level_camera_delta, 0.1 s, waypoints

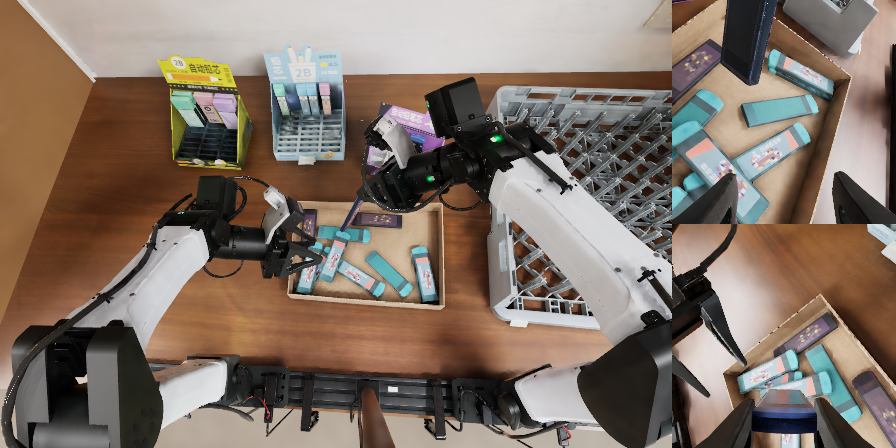R 15 533 276, -76 64 12, 49 44 75, 30. L -89 619 202, 87 50 5, 31 -45 -84, 44. Camera 750, -7 93 37, 100 7 0

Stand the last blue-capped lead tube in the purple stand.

R525494514499544485490 L505514499490481522499
